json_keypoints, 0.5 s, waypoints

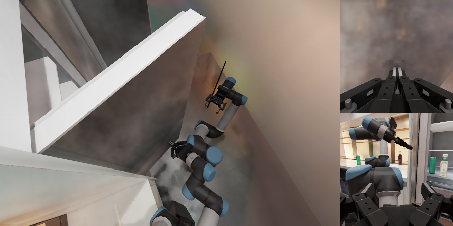R 130 -540 493, 19 98 0, 98 -19 -1, 83. L 274 -181 568, 82 -28 -50, -33 -94 0, 1. Camera 200 10 1546, 16 -35 -92, -91 -42 0
{"right": {"points": [106.9, -657.4, 493.1, 79.6, -529.7, 493.3, 180.4, -549.5, 492.6]}, "left": {"points": [175.3, -146.5, 627.5, 270.1, -190.6, 567.8, 277.1, -170.7, 567.9]}}

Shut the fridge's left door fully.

{"right": {"points": [106.8, -657.6, 493.3, 79.3, -529.9, 493.5, 180.6, -549.8, 492.8]}, "left": {"points": [191.6, -160.2, 628.4, 289.0, -198.3, 568.7, 294.6, -179.1, 568.8]}}
